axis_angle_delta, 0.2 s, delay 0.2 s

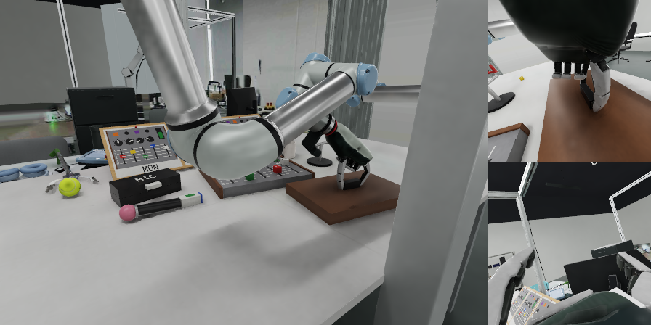R 771 -800 395, 59 71 37, 80 -53 -27, 94, tips 37 78 213, 34 190 206, 11 102 144, -14 105 142, -31 108 141. L 114 -204 58, 1 -1 -100, -20 -98 1, 69, tips -35 80 218, -36 164 216, -14 98 148, 10 103 143, 26 109 141. Camera -361 557 398, 78 -54 -31, -57 -82 0

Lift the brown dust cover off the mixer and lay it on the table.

left position: -0.2 -0.1 -0.5; rotation: -0.50 0.07 -0.86 0.1; gripper: 8.2; thumb: 0.0 0.0 0.0; index: 0.0 0.0 0.0
